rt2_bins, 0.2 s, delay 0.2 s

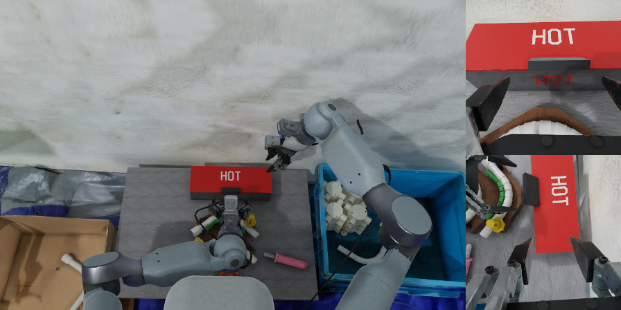R 604 -150 397, 0 41 -91, 100 0 0, 44. L 539 -24 269, 82 1 -57, 0 -100 -1, 99. Camera -16 -6 1555, 49 -2 -87, 0 -100 2

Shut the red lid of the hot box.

0 128 128 128 128 128 128 142 123 128 132 128 129 129 4
